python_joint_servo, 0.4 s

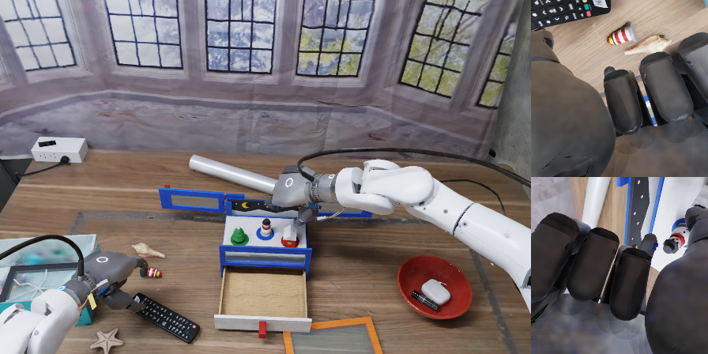R joints 10 -45 -76 -86 -53 26 16, 645 -45 153, 39 -11 -91, -60 -78 -17, 33, tips -50 -139 237, -46 -182 236, -17 -140 136, 2 -141 135, 18 -144 125. L joints 83 66 -1 -123 31 13 -13, 477 274 91, 16 -9 -98, 98 12 15, 61, tips -68 129 230, -66 202 229, -28 144 137, -6 148 132, 11 151 128. Camera -40 31 918, 72 -2 -69, 0 -100 3
right.servo_j([0.170, -0.780, -1.328, -1.506, -0.919, 0.459, 0.279])
right.gripper.move(0.033)
right.move_thumb(-0.050, -0.139, 0.237)
right.move_index(-0.046, -0.182, 0.236)
right.move_middle(-0.017, -0.140, 0.136)
right.move_ring(0.002, -0.141, 0.135)
right.move_little(0.018, -0.144, 0.125)
left.servo_j([1.454, 1.151, -0.017, -2.148, 0.548, 0.230, -0.221])
left.gripper.move(0.061)
left.move_thumb(-0.068, 0.129, 0.230)
left.move_index(-0.066, 0.202, 0.229)
left.move_middle(-0.028, 0.144, 0.137)
left.move_ring(-0.006, 0.148, 0.132)
left.move_little(0.011, 0.151, 0.128)

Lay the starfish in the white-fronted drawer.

right.servo_j([0.094, -0.948, -1.281, -1.481, -0.801, 0.515, 0.094])
right.gripper.move(0.036)
right.move_thumb(-0.049, -0.139, 0.236)
right.move_index(-0.045, -0.182, 0.236)
left.servo_j([1.553, 1.105, -0.045, -2.273, 0.596, 0.500, -0.319])
left.gripper.move(0.067)
left.move_thumb(-0.068, 0.128, 0.230)
left.move_index(-0.067, 0.203, 0.229)
left.move_little(0.011, 0.152, 0.128)
